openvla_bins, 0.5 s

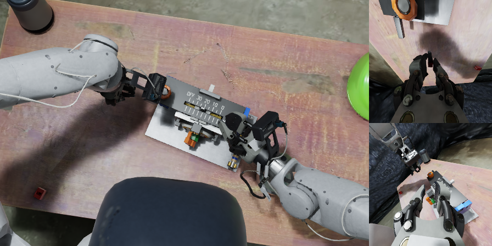R 96 -4 1085, -71 -65 26, 67 -52 53, 24. L -158 -74 1168, 10 19 98, -28 95 -15, 11. Camera 1303, 0 -15 -99

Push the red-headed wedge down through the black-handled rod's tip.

104 119 131 98 92 180 48 177 124 107 108 129 58 0
